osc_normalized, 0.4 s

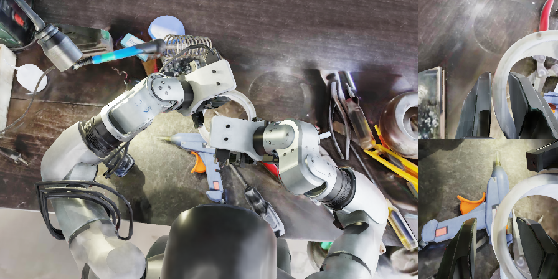R 233 26 81, -1 64 -77, 100 0 -1, 35. L 323 32 78, 29 -63 -72, -91 -42 0, 15. Camera 104 27 885, 16 2 -99, 14 -99 0

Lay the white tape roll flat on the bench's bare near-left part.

[-0.001, 0.003, 0.004, 0.002, 0.003, 0.013, 0.02, 0.007, 0.000, -0.003, -0.004, -0.002, -0.004, 1.00]
